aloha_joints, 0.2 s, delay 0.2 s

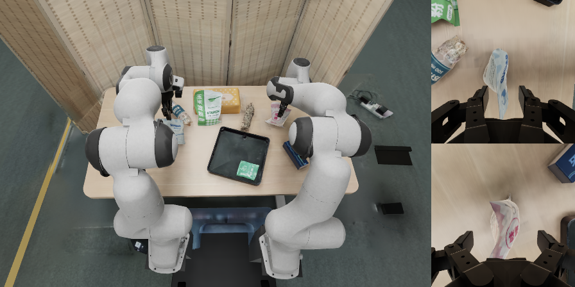R joints -4 26 2 -107 -1 132 63, 634 -280 131, -1 0 -100, -94 33 1, 85. L joints 3 7 2 -117 -1 112 48, 515 284 222, -22 -4 -98, -98 -2 22, 40. Camera -147 50 1190, 47 1 -88, 4 -100 1
[0.045, 0.130, 0.030, -2.043, -0.023, 1.952, 0.843, 0.47, -0.076, 0.449, 0.038, -1.867, -0.021, 2.304, 1.093, 1.00]

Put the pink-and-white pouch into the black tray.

[0.042, 0.132, 0.035, -2.035, 0.004, 1.955, 0.829, 0.47, -0.072, 0.470, 0.036, -1.854, -0.026, 2.328, 1.097, 1.00]
